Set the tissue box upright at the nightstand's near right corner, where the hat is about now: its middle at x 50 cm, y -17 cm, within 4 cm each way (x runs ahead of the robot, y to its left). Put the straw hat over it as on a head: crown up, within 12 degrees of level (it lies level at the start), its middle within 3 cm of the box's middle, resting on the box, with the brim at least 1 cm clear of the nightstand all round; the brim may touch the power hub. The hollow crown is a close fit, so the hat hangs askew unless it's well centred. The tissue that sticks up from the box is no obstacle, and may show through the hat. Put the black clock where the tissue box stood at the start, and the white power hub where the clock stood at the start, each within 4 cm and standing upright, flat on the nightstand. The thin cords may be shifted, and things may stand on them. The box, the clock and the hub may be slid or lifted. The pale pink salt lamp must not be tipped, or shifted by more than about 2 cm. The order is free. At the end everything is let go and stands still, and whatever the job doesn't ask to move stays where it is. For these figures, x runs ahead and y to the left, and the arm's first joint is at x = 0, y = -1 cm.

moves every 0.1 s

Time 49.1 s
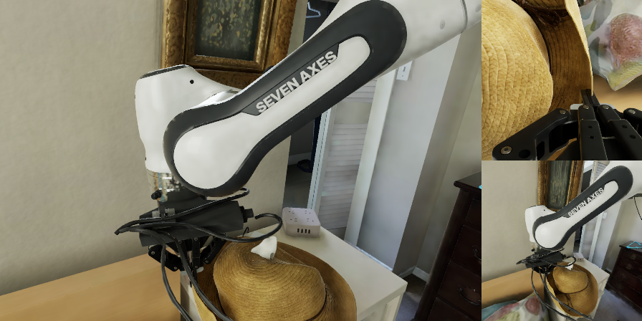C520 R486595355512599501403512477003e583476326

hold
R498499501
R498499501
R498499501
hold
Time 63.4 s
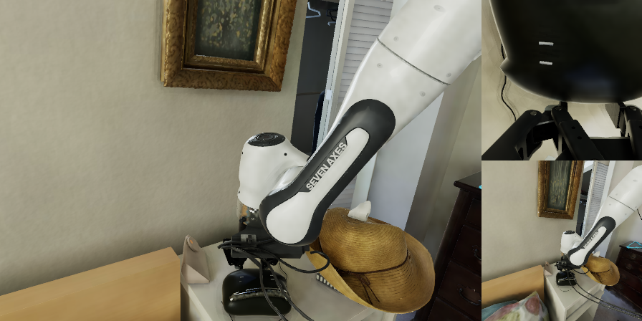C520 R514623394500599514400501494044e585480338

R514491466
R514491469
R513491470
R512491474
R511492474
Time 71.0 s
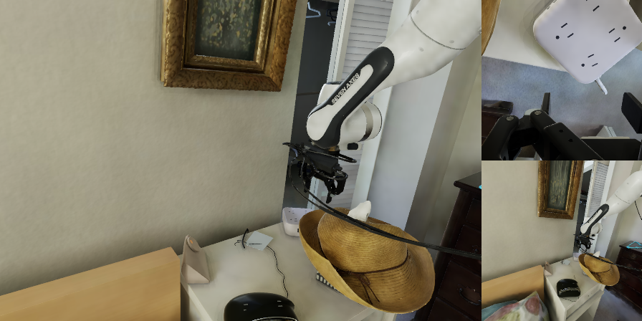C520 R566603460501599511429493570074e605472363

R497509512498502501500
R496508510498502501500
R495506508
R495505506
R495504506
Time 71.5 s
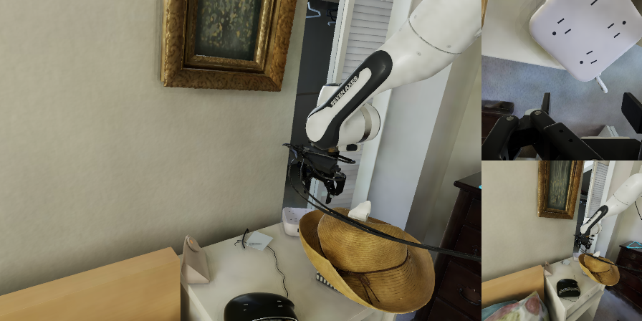C520 R566604461501599511430493571074e605474364

R495504505
R495504505
R496504505
R496504505
R496504505
R496504505
R496504505
R496504505
R497503505
R498502503
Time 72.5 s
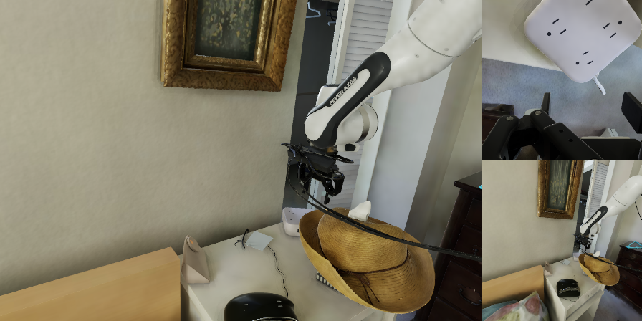C520 R565605462500600510430493571074e606475366

R499501501
hold
hold
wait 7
R500513499499500499500
R500528499498500499500
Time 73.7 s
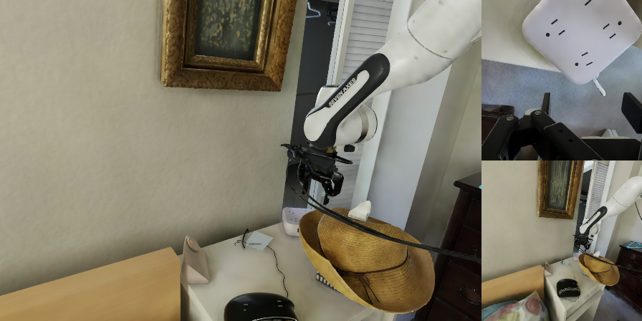C520 R565606462500600509430494572074e606477366

R499541500497500498500
R499550502497500498500
R497544504
R495534504
R490519500
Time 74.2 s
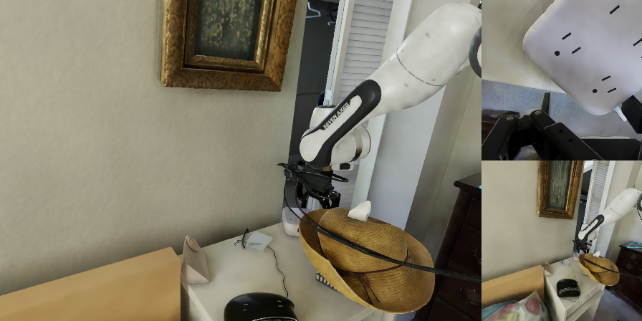C520 R565620460503600505430498572074e605487368

R485508496
R478502489498499498500
R474500482496499495500
R470500477495497493500
R469501476497496493500
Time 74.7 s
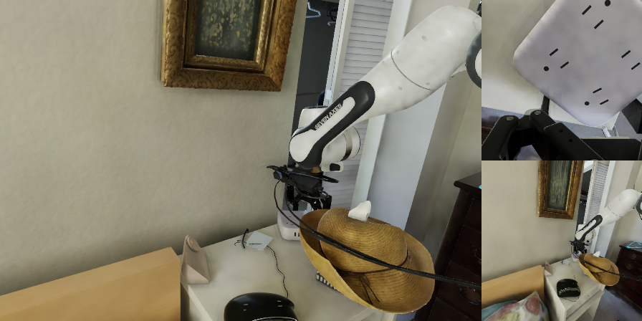C520 R557620453505600499430504571074e603490367

R470503477498495493500
R472504478498494493500
R474504479499493493500
R475503479500492494500
R478503482501490496500
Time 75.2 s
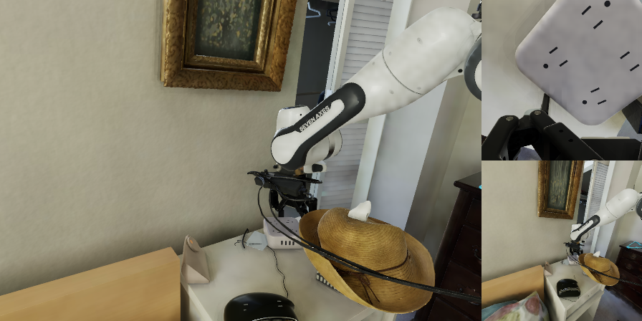C520 R545620443510599495426511566075e599493363

R480502484502488498500
R482501486503483500500
R480501486504479502500
R478500484504475504500
R477499480504473505500
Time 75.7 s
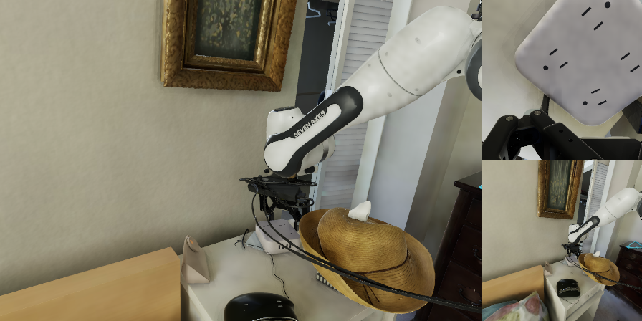C520 R539620440510599501413509549075e596493360

R477498476502473506500
R477497472502473505500
R479496469501477504500
R480496467500482504500
R479497461500488503500
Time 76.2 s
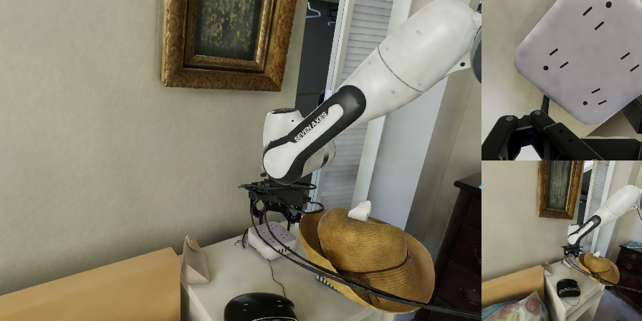C520 R532620436504600505403503526075e595490358

R477498456500493502500
R476499454499498502500
R476499453499501501500
R474501452499503502500
R481501462
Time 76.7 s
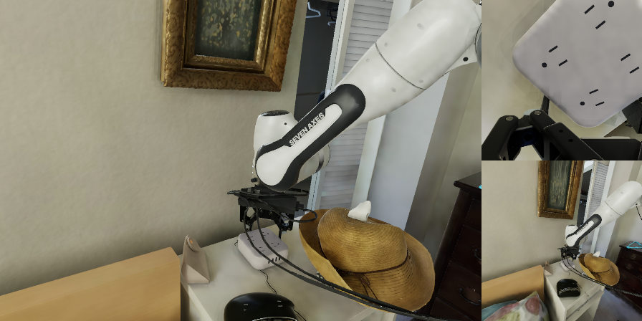C520 R524620425503600505403502525075e592488354

R490500474500505501500
R497499484501506501500
R500499489501507501500
R500499488501507501500
R499499487501507501500
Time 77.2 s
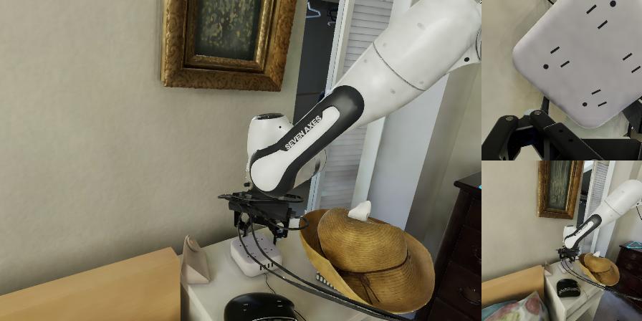C520 R521620420503600504405502532075e590488351

R498499486501507500500
R498499486501507500500
R500499489502505500500
R502499492502503500500
R504498495
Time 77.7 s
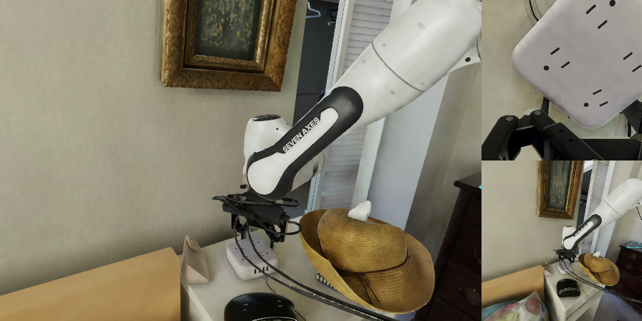C520 R519621417503600504407501538075e589488349

R504498497
R505498498
R504498498
R504498498
R504498498
R504498498
R504498498
R504498498
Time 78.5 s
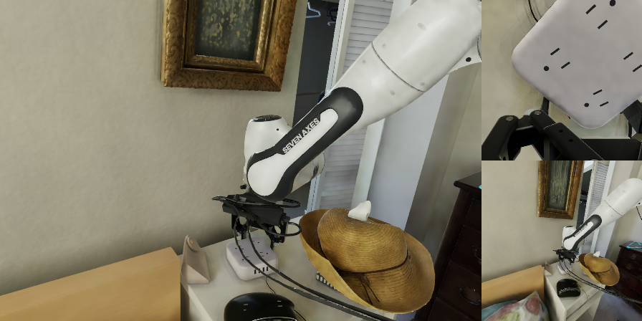C520 R519621417503600505408501538075e589488348

R504498498
R504498498
R502498498
R501498499
hold
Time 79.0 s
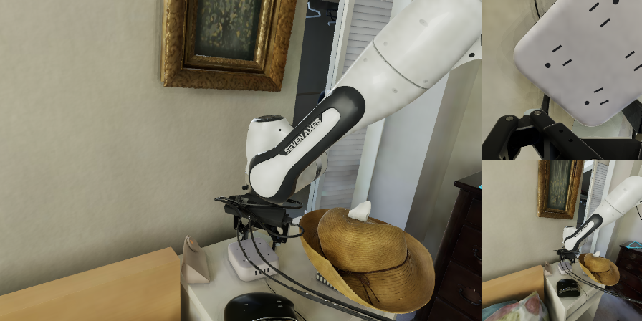C520 R520620416503600505408501538075e589486347

hold
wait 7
R500496504501499501500
R501491508503499502500
R501469504503499503507
R501450498503499502507
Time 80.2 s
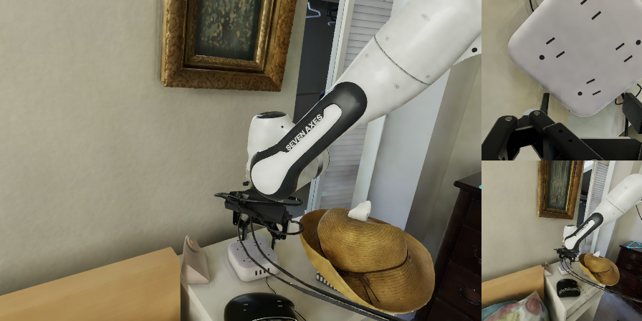C520 R519617418501600508408498539079e589483346

R502435487503499501511
R502427479502499501506
R505429467501499500505
R509434460499500498500
R512439454498501497500
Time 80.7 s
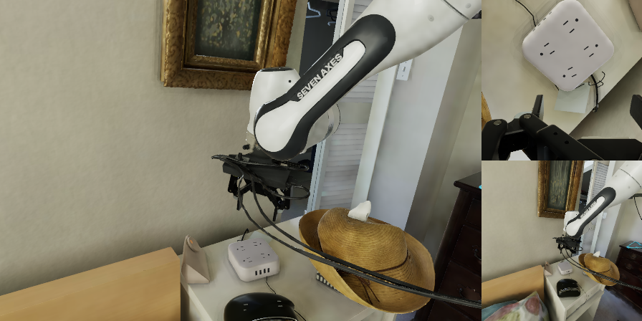C520 R516592410497599510407494537088e592463338

R513441451497501496500
R513442451497500495500
R513442451497500495500
R513441453497500495500
R513441454498501495500
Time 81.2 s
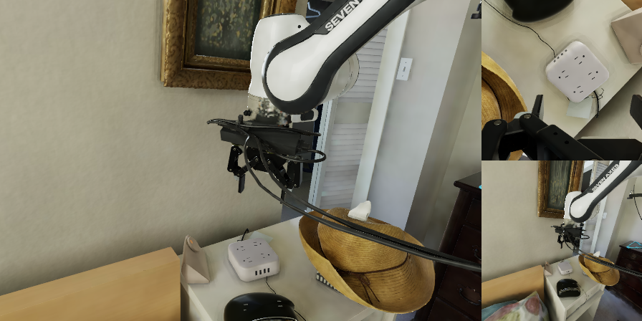C520 R516571392500600505407498537088e599447328

R512458469499501496500
R512475484500501497500
R511490497501501497500
R511499505502501496500
R508501507502500496500
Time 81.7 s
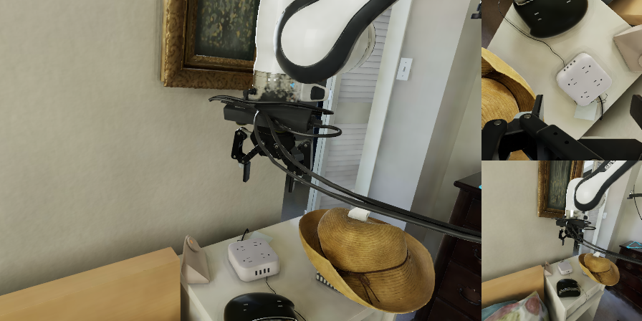C520 R518563385500600503407499538088e604439324

R505500506502500497500
R503498505502500497500
R502498505502500497500
R502498506502500498500
R502498506502500498500
R502498505502500498500
R502498506502500498500
R502498506502500498500
R502498506502500498500
R502498506502500498500
R502498506502500498500
R501498505
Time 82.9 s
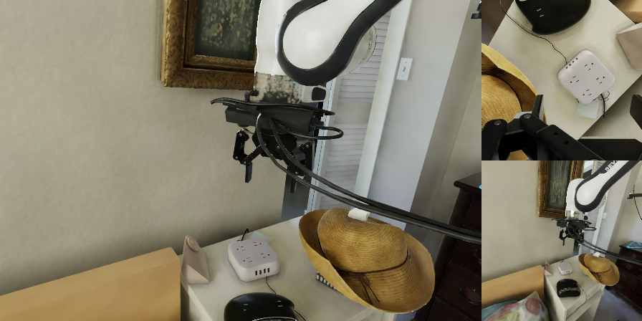C520 R519563385502600504407500538088e604439324

R500498503
R499498502
R499498501
R499498501
R499498501
R499498501
R499498501
R498498501
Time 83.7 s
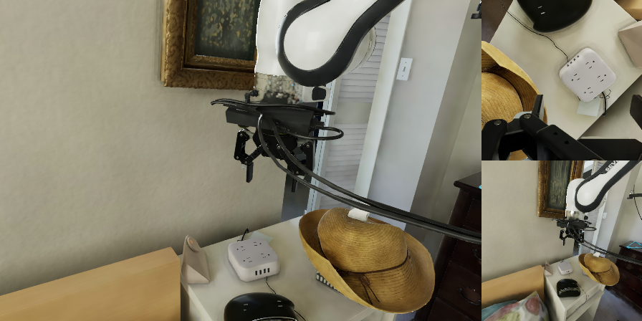C520 R519563386502600505407500538088e604439324

R498498501
R498498501
R498499501
R498499501
R498500501
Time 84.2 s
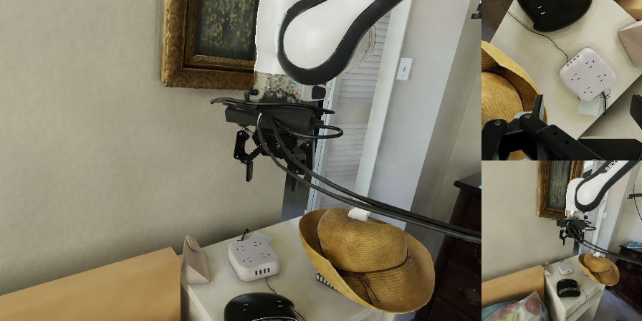C520 R519563386503600505407500538088e604439324

hold
hold
hold
hold
hold
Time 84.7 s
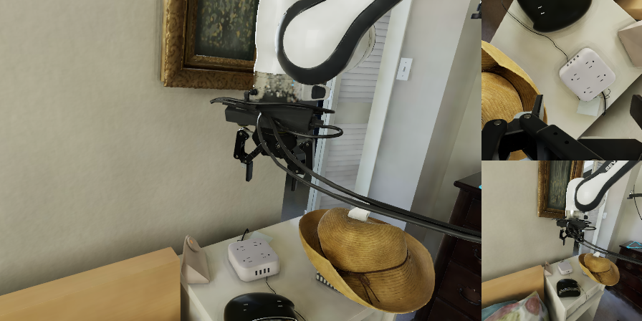C520 R519563386503600505407500538088e604439324

hold
hold
hold
hold
hold
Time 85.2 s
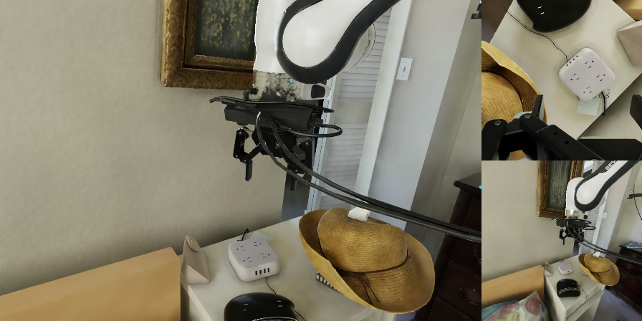C520 R519562386502600505407500538088e604439324

done
